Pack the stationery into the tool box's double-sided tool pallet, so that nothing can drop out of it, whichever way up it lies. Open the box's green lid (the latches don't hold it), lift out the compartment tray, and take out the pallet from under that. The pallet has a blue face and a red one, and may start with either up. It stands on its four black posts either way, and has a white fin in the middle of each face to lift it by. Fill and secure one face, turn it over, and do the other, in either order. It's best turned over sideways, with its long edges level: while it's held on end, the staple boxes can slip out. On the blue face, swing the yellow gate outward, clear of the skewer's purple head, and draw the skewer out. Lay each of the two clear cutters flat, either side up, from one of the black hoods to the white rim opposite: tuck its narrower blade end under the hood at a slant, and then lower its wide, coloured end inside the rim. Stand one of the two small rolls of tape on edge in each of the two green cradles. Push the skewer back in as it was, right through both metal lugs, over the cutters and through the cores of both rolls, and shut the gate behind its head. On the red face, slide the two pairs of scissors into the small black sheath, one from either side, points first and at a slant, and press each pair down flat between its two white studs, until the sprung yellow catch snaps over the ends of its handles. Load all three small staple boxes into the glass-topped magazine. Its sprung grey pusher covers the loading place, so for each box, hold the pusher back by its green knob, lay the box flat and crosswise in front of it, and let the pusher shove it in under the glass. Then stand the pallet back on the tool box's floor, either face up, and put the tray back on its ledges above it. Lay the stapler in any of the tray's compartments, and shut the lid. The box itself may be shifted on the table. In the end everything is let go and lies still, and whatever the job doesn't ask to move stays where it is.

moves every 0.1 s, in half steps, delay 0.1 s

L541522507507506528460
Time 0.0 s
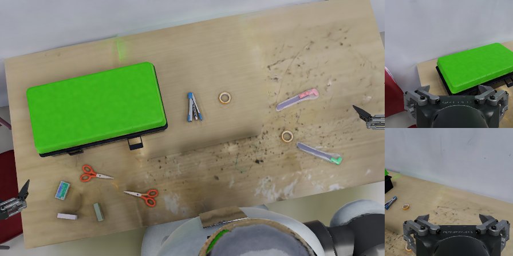C578 R607770331453557567582501557102e615740197 L388767278515558580598501481102e442739157

L581542514512512557460
L620548521515516564460
L617538527517516566477e631442450
L617540525515516562488e608424450
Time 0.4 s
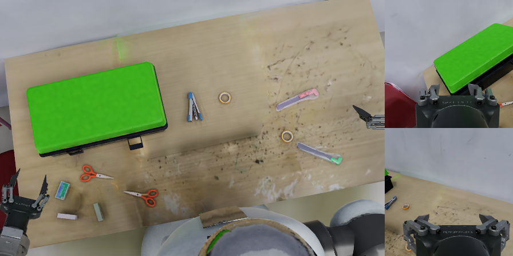C578 R607770331453557567582501557102e615740197 L402777280497554584588542477058e463737152

L620544519513516561495
L618546521515516562500
L620550519516516560500e493450470
L610558522514516559500e485492491
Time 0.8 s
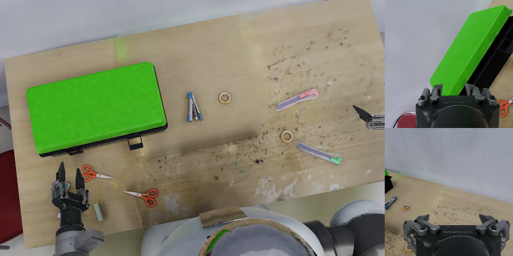C578 R607770331453557567582501557102e615740197 L423785284483539591554581476050e477724144

L603564525511516561500
L557560543511512551500
L516558560509508540500e439578544
L493540552505504529500e417562534
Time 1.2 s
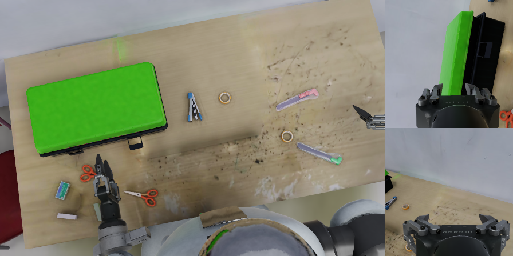C578 R607770331453557567582501557102e615740197 L438796292479522595514597481050e475728147

L502530535503506519500
L505516515501504508500
L499508504e481506503
Le486500500
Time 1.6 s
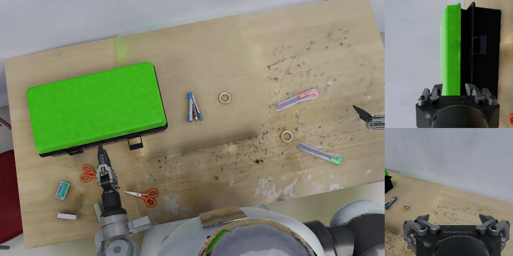C578 R607770331453557567582501557102e615740197 L437800298479517596502598483050e465736151

hold
hold
hold
L497502518
L493504537
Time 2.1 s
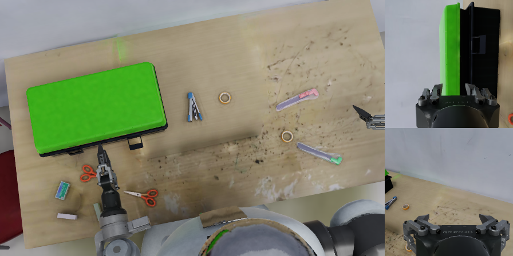C578 R607770331453557567582501557102e615740197 L437801298479518596502598482050e463737152

L490498543e449526525
L491496537500498500500e433520521
L497488526
L503476519498500498500
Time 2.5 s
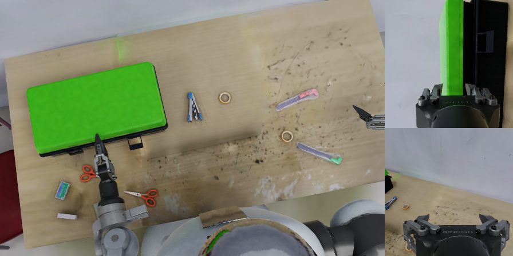C578 R607770331453557567582501557102e615740197 L435801305478518596502598482050e455740155

L496464522494500499500e447494503
L492452531492502499500e432494506
L490418547491510496500
L488394555487516492500
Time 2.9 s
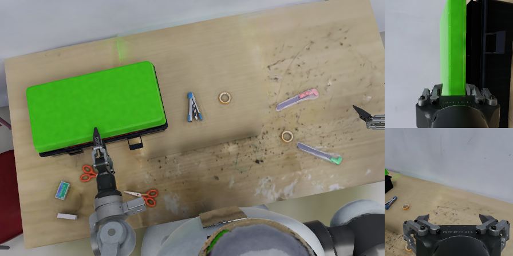C578 R607770331453557567582501557102e615740197 L435797309480527594504596474050e446740157

L484378564487518492500
L486380567487518492500
L485390574490518490500
L482398580490516490500
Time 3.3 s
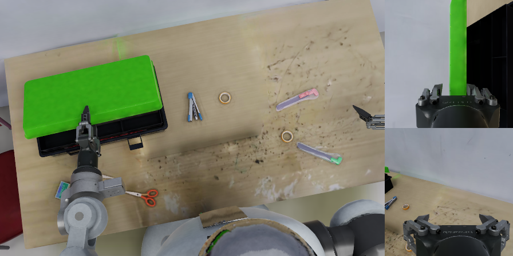C578 R607770331453557567582501557102e615740197 L432779320494541591509591460050e430740164

L476414587487516492500
L476424591485516491500
L471438596486514489500
L468450600486514489500
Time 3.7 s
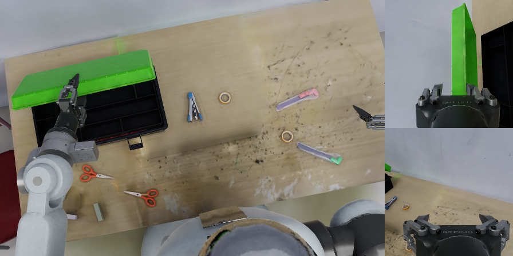C578 R607770331453557567582501557102e615740197 L429765337509552585511584447050e414745187

L467468604484510489500
L465480605484508489500
L466494598483504491500
L468502590485502495500
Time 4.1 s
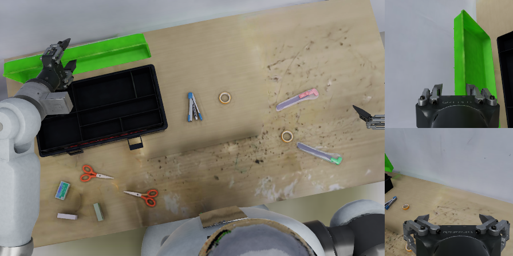C578 R607770331453557567582501557102e615740197 L424759356521561577513576436050e404744215

L474508579485500495500
L477512571487498496500
L489486516492498499500
L502458466496500499500
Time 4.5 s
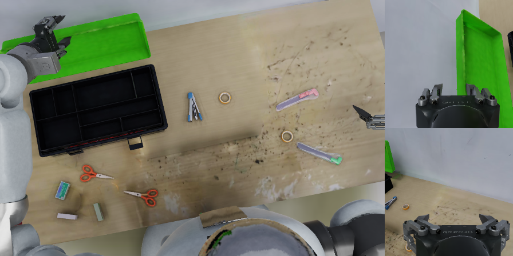C578 R607770331453557567582501557102e615740197 L420760370523568570515569429050e402741234

L508480430485502491500
L513522417473504481500e466470465
L507558418465506478500e461464469
L495574424463506479500
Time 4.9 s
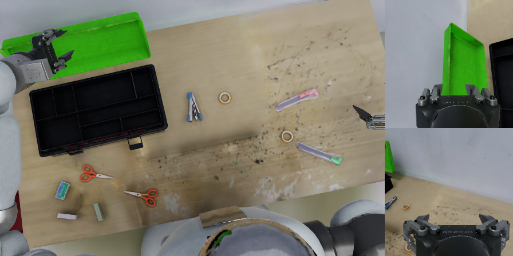C578 R607770331453557567582501557102e615740197 L423758359530572562519559422050e398738231

L499582427463504477500
L499580427463504477500e478474486
L499578425463504477500e473466491
L491578425461504479500
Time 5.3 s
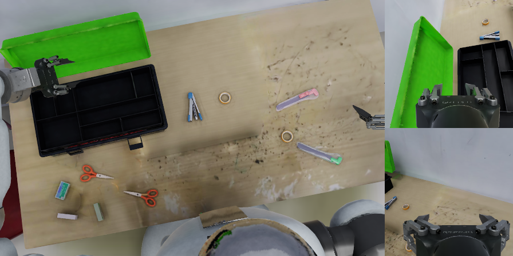C578 R607770331453557567582501557102e615740197 L423775342547580538523530408050e393733227

L497570435467504480500
L498560445473504483500e490484508
L499542461480502488500e482474507
L493530472485500493500
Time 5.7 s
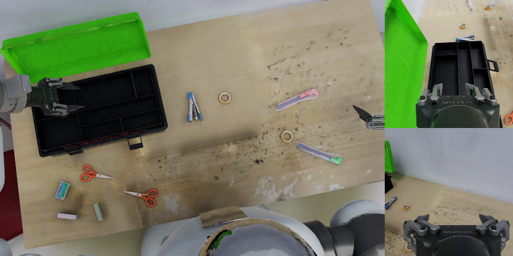C578 R607770331453557567582501557102e615740197 L424788329559579518522506403050e391730228

L496512489494500497500
L499506496e495492503
hold
hold
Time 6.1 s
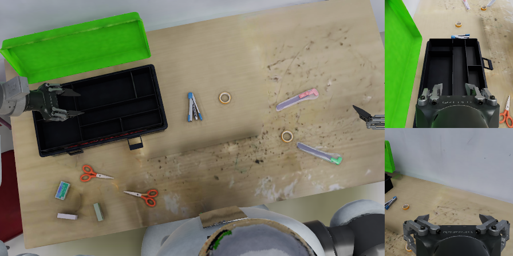C578 R607770331453557567582501557102e615740197 L423791327560578515522501403050e390728228

L500496502
hold
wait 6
L500454500500500500505
L500410500500500500505
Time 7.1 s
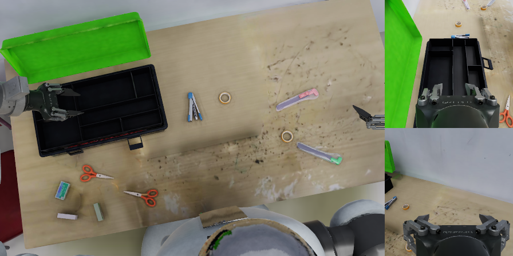C578 R607770331453557567582501557102e615740197 L423790327560578515522502403050e390728228

L522406500501502496500
L549434488497506493500e476458498
L582496474494508489500e490484498
L590534473496508489500
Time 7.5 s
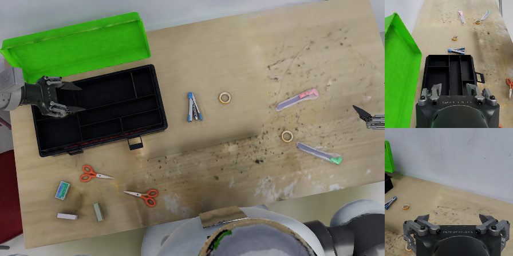C578 R607770331453557567582501557102e615740197 L430774326564576513520500402054e385721228

L602558465492508488500
L603552468492508486500
L600550473494508489500e511516506
L600554477496506491500e510514510
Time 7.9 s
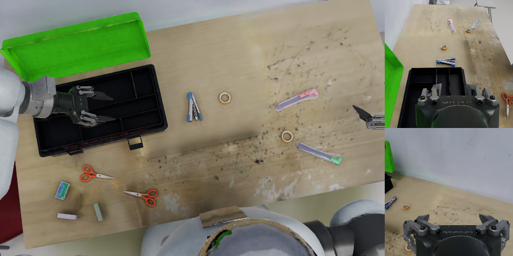C578 R607770331453557567582501557102e615740197 L449783321571570507515494401054e388725228

L599554483497504495500
L600554485
L602556488
L599556489
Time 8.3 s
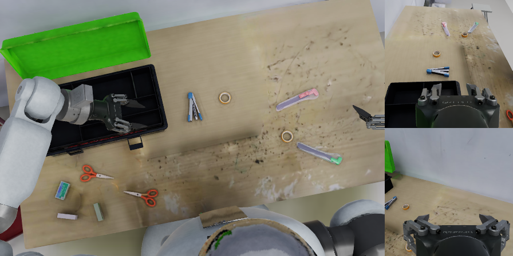C578 R607770331453557567582501557102e615740197 L469794318573568505513493401054e392731230

L582546494495484503500
L563538497493466507500
L545526498490450510500
L538516501488440512500
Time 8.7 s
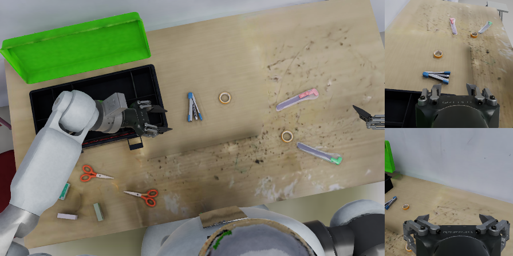C578 R607770331453557567582501557102e615740197 L482803318570571512526491404054e397737229

L535510500488438512500
L535510500487440514500
L512528500482430523500e446400608
L508544487475416526500e496466589
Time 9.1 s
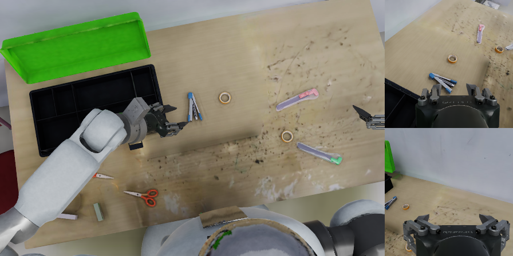C578 R607770331453557567582501557102e615740197 L492803322557575534563487423054e393732231

L505550481470410529500e543530569
L510550477470404529500e582574563
L519546473468402529500e616600565
L524546470466400529500e644610570
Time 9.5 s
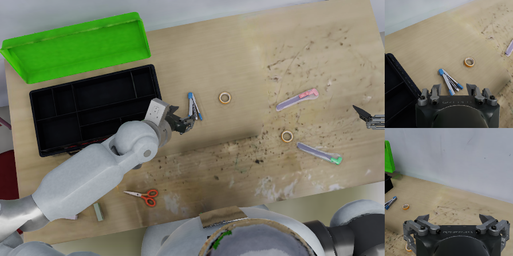C578 R607770331453557567582501557102e615740197 L495807326533582547590488457054e398734241

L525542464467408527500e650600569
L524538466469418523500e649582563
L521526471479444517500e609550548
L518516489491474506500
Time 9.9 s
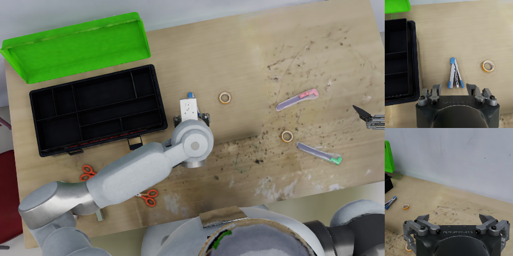C578 R607770331453557567582501557102e615740197 L499812324500591542600497506054e418748251

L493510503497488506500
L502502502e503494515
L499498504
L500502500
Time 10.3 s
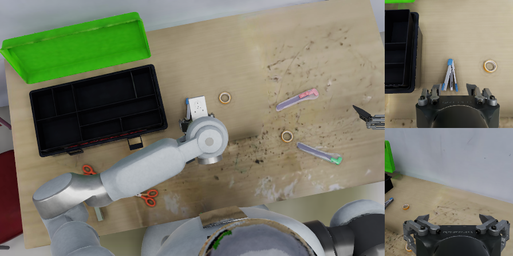C578 R607770331453557567582501557102e615740197 L501814323492592538598501518054e425749256

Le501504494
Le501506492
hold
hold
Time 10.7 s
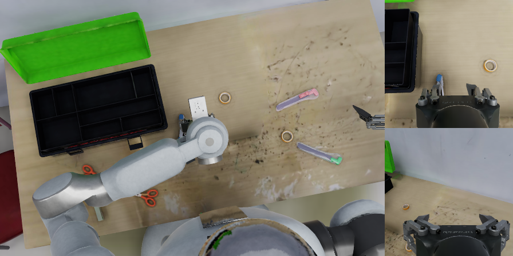C578 R607770331453557567582501557102e615740197 L501814323492592538598501518054e425749256

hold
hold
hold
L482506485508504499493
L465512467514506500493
